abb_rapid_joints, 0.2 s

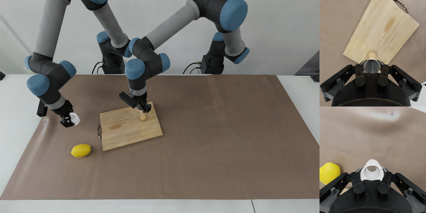R joints -204 -69 107 -127 -90 52, 568 -513 75, 0 0 -100, -97 -23 0, 55. L joints -236 -50 68 -109 -90 -14, 531 -136 119, 0 0 -100, -66 -75 0, 35. Camera 981 -48 804, -56 2 -83, 1 100 1
T_ROB_R: MoveAbsJ [-203.9,-69.1,106.6,-127.5,-90.0,52.4], vmax, fine, tool0;
T_ROB_R: g_MoveTo 55.2;
T_ROB_L: MoveAbsJ [-235.6,-49.8,68.4,-108.6,-90.0,-14.4], vmax, fine, tool0;
T_ROB_L: g_MoveTo 35.4;

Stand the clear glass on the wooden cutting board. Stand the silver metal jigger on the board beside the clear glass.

T_ROB_R: g_MoveTo 15.4;
T_ROB_L: MoveAbsJ [-235.5,-49.8,69.0,-109.3,-90.0,-14.4], vmax, fine, tool0;
T_ROB_L: g_MoveTo 0.0;
